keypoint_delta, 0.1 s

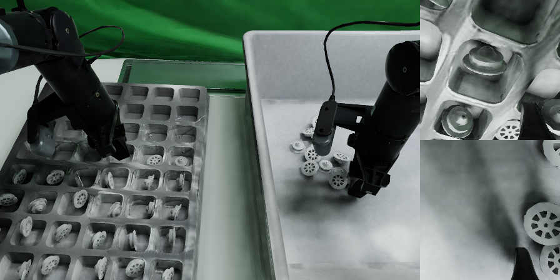R 236 480 346, -3 100 1, 35 0 93, 40. L -143 463 396, 24 97 5, -32 3 95, 27. Camera 509, 1 75 66, 100 -1 0

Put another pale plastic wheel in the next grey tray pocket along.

R504504499504500504500500496 L500503498509497483495499524
